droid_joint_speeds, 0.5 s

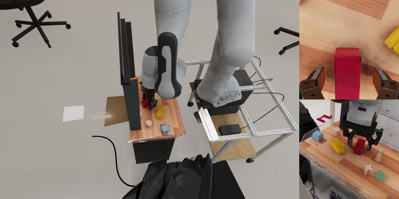R joints -16 20 22 -166 30 192 92, 327 2 23, 9 3 -100, -30 95 0, 60. Camera 396 537 819, -8 -57 -82, -99 14 1

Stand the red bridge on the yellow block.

[-0.01, 0.00, 0.01, 0.00, 0.00, 0.00, 0.01, 0.78]
